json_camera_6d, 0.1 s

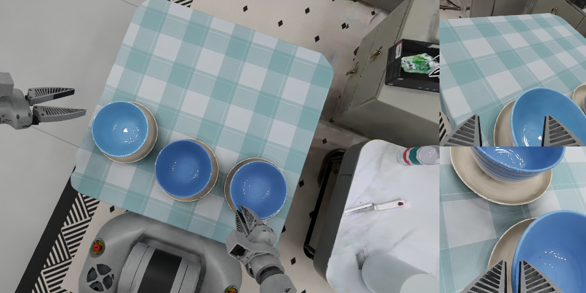R 65 193 879, -20 -40 89, 55 -80 -24, 14. L -396 -121 810, 69 -19 70, 56 75 -36, 71. Camera 976, 1 -9 -100
{"right": {"position": [0.065, 0.193, 0.879], "rotation": [-0.808, -0.447, -0.384, 0.554, -0.798, -0.237], "gripper": 0.014}, "left": {"position": [-0.396, -0.121, 0.810], "rotation": [0.454, -0.640, -0.619, 0.563, 0.745, -0.357], "gripper": 0.071}}

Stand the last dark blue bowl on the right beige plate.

{"right": {"position": [0.065, 0.197, 0.866], "rotation": [-0.808, -0.446, -0.385, 0.554, -0.798, -0.237], "gripper": 0.038}, "left": {"position": [-0.396, -0.121, 0.810], "rotation": [0.453, -0.641, -0.620, 0.563, 0.745, -0.359], "gripper": 0.071}}
